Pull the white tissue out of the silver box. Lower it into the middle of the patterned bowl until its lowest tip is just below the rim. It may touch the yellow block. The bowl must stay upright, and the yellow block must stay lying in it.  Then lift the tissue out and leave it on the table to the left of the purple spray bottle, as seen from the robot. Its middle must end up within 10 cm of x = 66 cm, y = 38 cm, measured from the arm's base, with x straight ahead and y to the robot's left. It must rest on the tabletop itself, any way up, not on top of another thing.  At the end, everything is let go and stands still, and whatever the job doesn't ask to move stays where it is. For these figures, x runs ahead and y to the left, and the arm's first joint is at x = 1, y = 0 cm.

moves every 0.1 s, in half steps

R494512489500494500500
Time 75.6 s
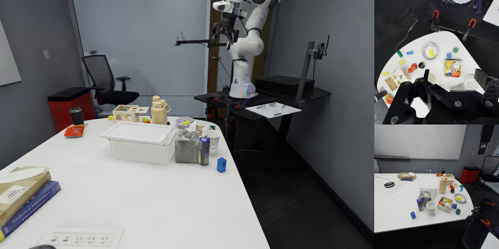C523 R540505535484594529577531443087e616428616

R488524477499486502500
R478544460497476503500
R469560450498466504500
R471554457500468504500
R468558453500466504500
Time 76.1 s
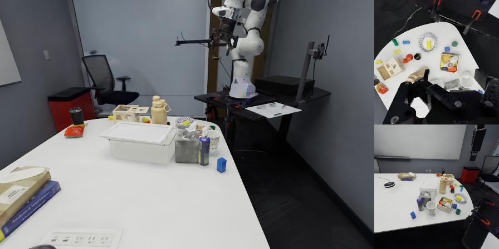C523 R537513528480595524583530453087e612427613

R466560448500462504500
R467556451499464506500
R466560448499462506500
R463562445498462506500
R467556451498464504500
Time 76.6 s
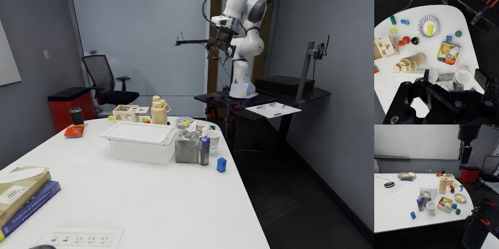C523 R531524518473595517591531471087e606424607

R466560448498462504500
R463562445498460504500
R466558448499464506500
R464560447500464504500
R461564444498462506500
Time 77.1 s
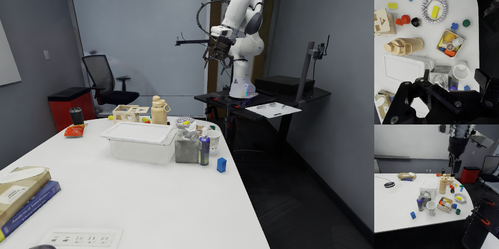C523 R527535508468594508594533491087e598423598

R461558448498464504500
R459562448498464504500
R457562444498462504500
R460556446498464504500
R458558440498464504500
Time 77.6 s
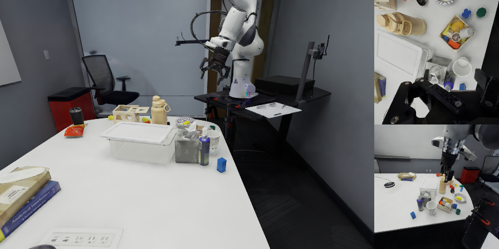C523 R522547499465594499593535511087e588423589

R454560434497462503500
R457554438497464503500
R453560436497464503500
R452562434496462505500
R455558437496466505500
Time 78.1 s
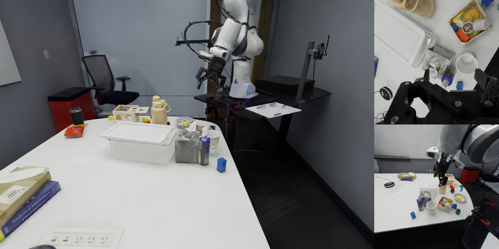C523 R517557489464593489587538530087e576426579

R454562434497466503500
R453564432497466503500
R457558433497468503500
R459556439495470502500
R463548445495472502500
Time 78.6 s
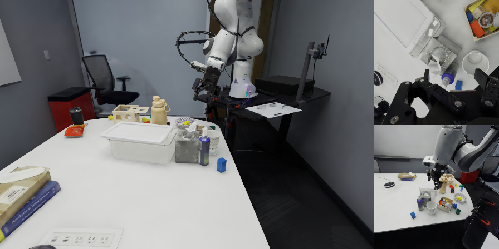C523 R512568479466592480580539546087e563433570

R466540453496476505500
R470530459496480505500
R474524465498482504500
R479514469497488503500
R481510472498488504500
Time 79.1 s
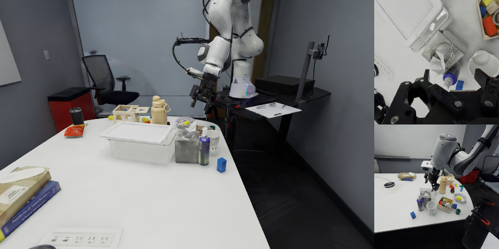C523 R509574474468592476575540553087e557438565

R482510477498488504500
R481510479498488504500
R483510479498488504500
R483510479498488504500
R486506483498490504500
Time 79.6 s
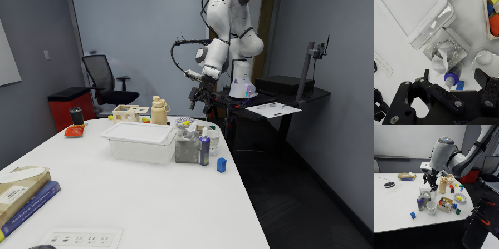C523 R507576472469591474572541556087e554440563

R486502487498492504500
R489498491498494504500
R489496491498496504500
R490496493
R490496493
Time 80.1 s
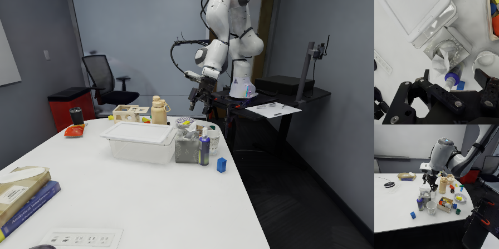C523 R507577471468591473570542558087e554441562

R492496494
R495498496
hold
hold
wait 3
R491516496500502500490
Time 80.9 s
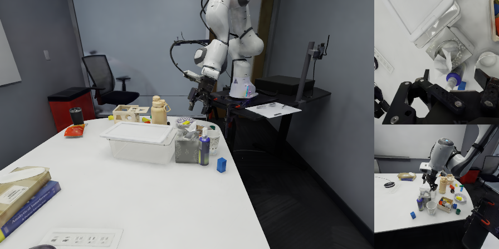C523 R506577470468591473569542558086e553441561

R484532491500502500490
R478546486500502500480
R477552483499502497488
R477550482499502497491
R483538484
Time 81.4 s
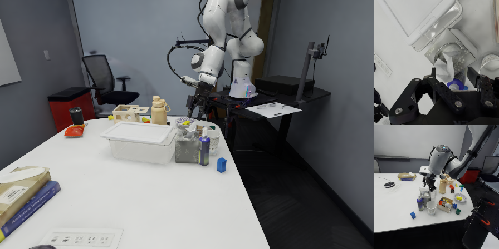C523 R502584469468591473570542558065e550446558

R485530485498502499494
R488522486497502501494
R490518487499502502495
R491516490
R491516490
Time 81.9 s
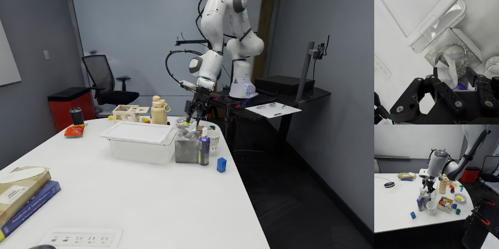C523 R501588467468591473570542558059e548450555

R491516492
R491516492
R494512493
R496508494498502499487
R498502495498502499487
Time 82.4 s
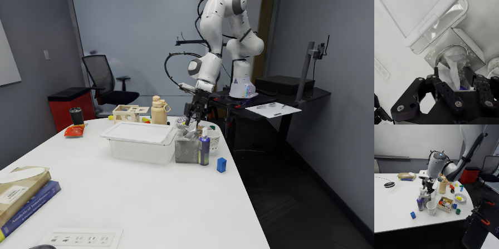C523 R500591466467591473570542558051e547452553

R499500497498500499490
hold
hold
hold
hold
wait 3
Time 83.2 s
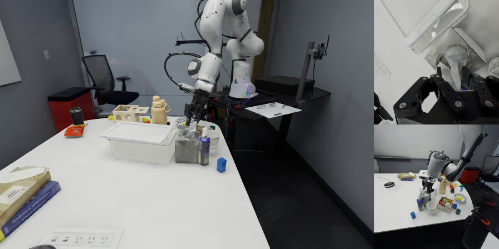C523 R499591466468591473570542557045e547452553

R500500500500500500460
R500500500500500500460
R500500500500500500460
R500500500500500500468
R500500500500500500478
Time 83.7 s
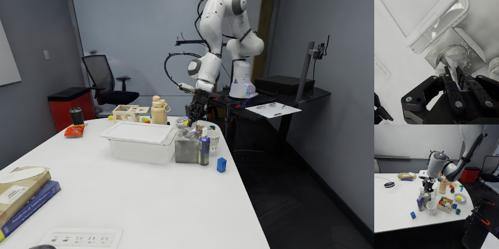C523 R499591466468591473570543557016e547452553

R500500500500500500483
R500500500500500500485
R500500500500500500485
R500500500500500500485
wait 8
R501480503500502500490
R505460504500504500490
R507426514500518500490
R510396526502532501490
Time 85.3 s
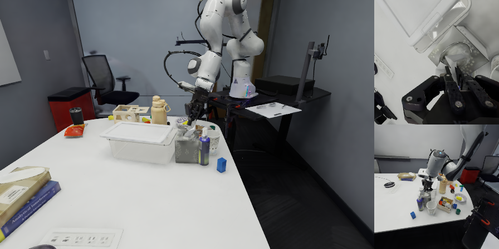C523 R499587465467590472573543553014e548450554

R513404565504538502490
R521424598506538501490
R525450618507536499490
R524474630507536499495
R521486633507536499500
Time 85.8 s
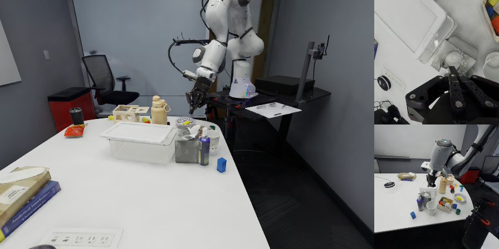C523 R500577476462590479582543537000e555440562

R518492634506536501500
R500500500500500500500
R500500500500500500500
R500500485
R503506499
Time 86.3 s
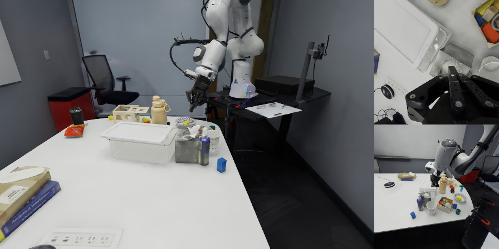C523 R500577482461590482585543531000e556438564

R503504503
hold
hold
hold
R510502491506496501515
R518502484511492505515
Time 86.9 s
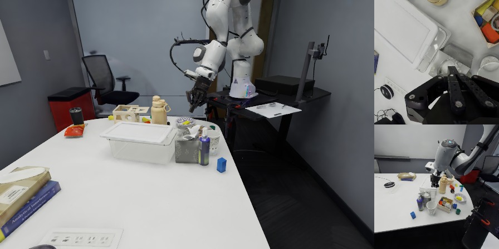C523 R500577482461590482584543532008e556439563

R532504466520486509540
R540506454528484512533
R537504455526486509531
R533504460525486508540
R524506469523488508540
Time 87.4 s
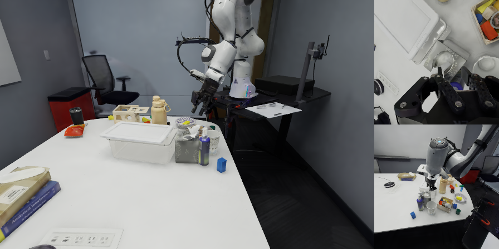C523 R507578474457589489578543544048e559440559

R517506477521488507532
R515506480517490505523
R514506482516492503513
R511504490514494502500
R511502490514496502512
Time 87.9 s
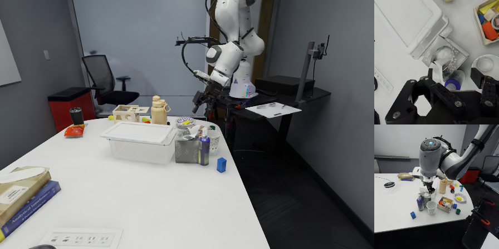C523 R509578471454589493574542552077e560441556

R511502490514496504512
R514502488514494504509
R514502488512496503500
R509502493509496500500
R505502498507498499500
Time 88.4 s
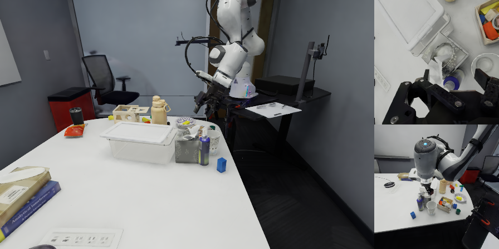C523 R511579468452588495572542555087e561442554

R503500503507500499500
R502500505507500499500
R502500505507500499500
R503500503507500499500
hold
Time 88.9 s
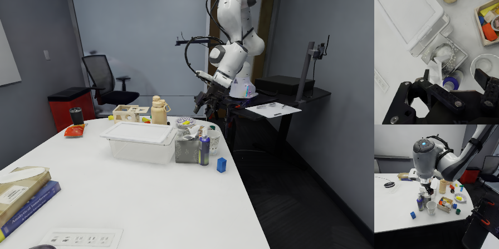C523 R511579469452588497572541556087e561442554

hold
hold
hold
hold
hold
hold
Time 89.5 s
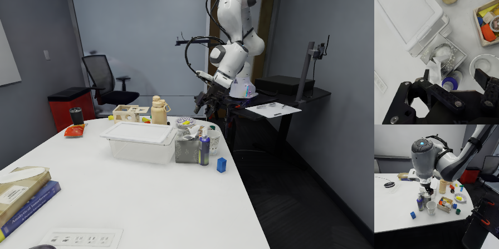C523 R511579469453588498572540557087e560443554

hold
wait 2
R496500489494498498492
R491502481490496493492
R482506466482494486480
R475510457477492482486
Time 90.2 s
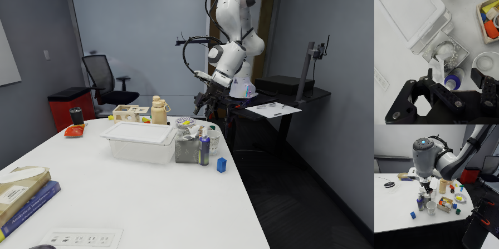C523 R510578466456589494573540556071e559443554

R472526459480492485483
R472538464487494490494
R485536474492496494494
R491538476495496496500
R491536481
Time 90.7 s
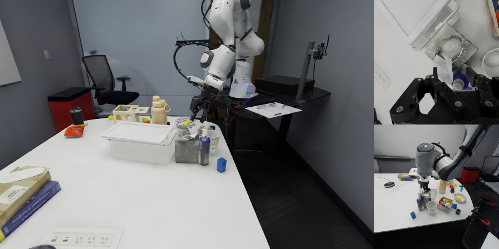C523 R506584462461591488574539555059e553448552

R487532484
R486526487
R485522489495496502494
R485520489497496503494
R486518492497496503500
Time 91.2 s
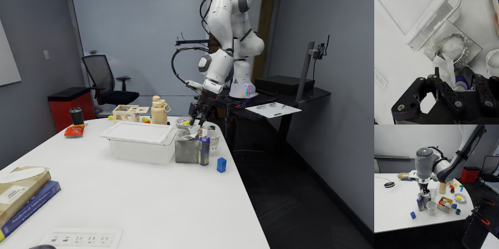C523 R504588461462592488575538555053e551451550

R489518491497496503500
R489520491497496503500
R488518493497496503500
R490512493496496505490
R492508492496496505490
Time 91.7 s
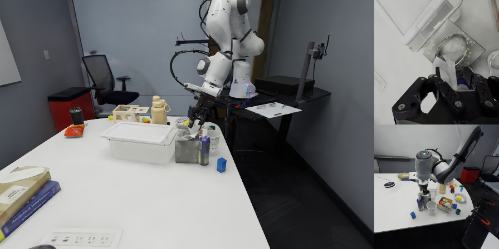C523 R503591461462592489575537555047e550453549

R494504493496496505492
R496502494495496502500
R498500495495498502500
R498500495497498503500
hold
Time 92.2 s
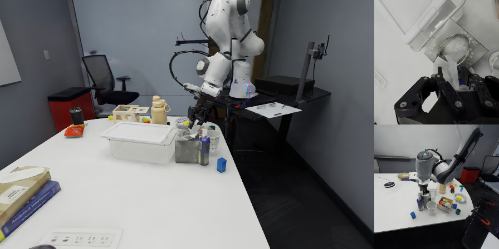C523 R503591460462592487574538556042e550454549

hold
hold
hold
R500500500498500499460
R497500501498500499460
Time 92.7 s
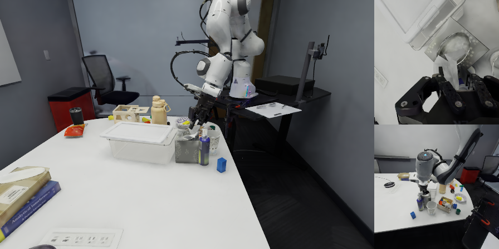C523 R503591459461591486573539555034e550454548

R497500501500500500461
R499500502500500500471
R501500503500500500479
R501500503500500500483
R501500503500500500485
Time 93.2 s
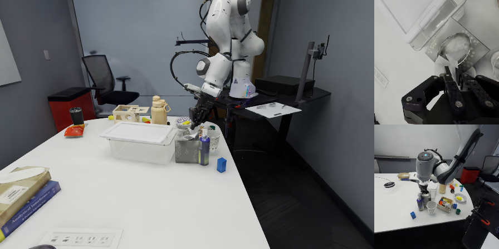C523 R503591459461591486573540555015e550453548

R501500503500500500485
R501500503500500500485
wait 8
R498482504
R497466503
R493432510500510500490
R495402517500518500490
R498392554500530500490
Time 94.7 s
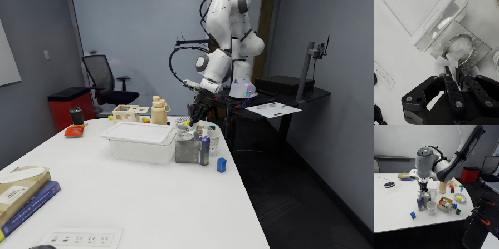C523 R500585459460591486576541550015e552450551

R504392587502536501490
R510424613504536500490
R516454625504532500490
R520478626503530499490
R517488597503522499490
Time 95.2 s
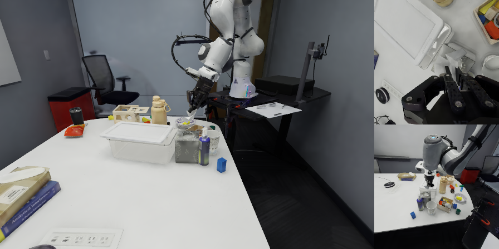C523 R500575476458590494584542535015e557440560

R512490592502520501490
R509488591499520502490
R507490599499524502490
R506488577499518502490
R505486579499518502490
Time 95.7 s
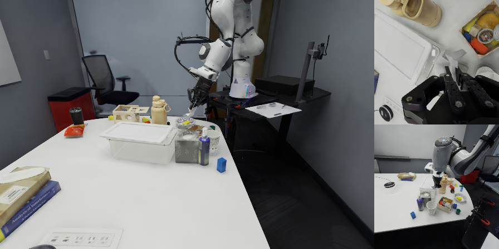C523 R501577491458591500588541524015e560436565

R504486582497518503490
R503488595497522503490
R502488575497516503490
R501488579499518502490
R500488581498518504490
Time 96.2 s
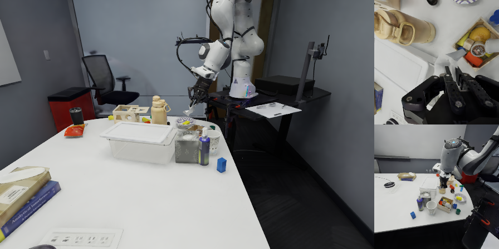C523 R501578505457590504590542513015e562433570

R499488593498522504490
R499488574497516503490
R496486575497520503490
R494486580497524503490
R492488590497528503490
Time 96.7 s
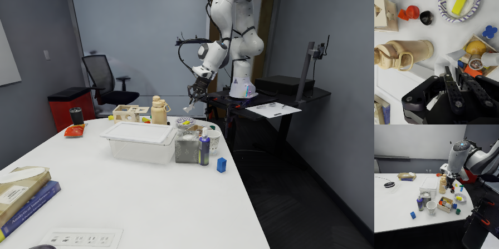C523 R501579520458590509591542500015e564431574

R493488571498520504490
R492488575498522504490
R490490578497524503490
R487490590497528503490
R489488571498520504490
